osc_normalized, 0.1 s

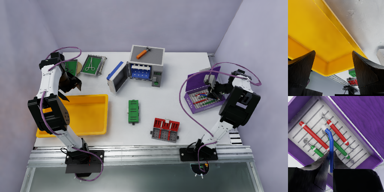R 331 -412 73, 32 54 -78, 89 -45 6, 8. L 313 381 145, 8 16 -98, 80 -59 -3, 82. Camera -168 7 956, 49 -2 -87, -3 -100 1

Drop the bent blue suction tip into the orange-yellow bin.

[-0.014, 0.030, 0.087, -0.035, -0.047, 0.000, 1.00, 0.000, 0.000, 0.000, 0.000, 0.000, 0.000, -1.00]
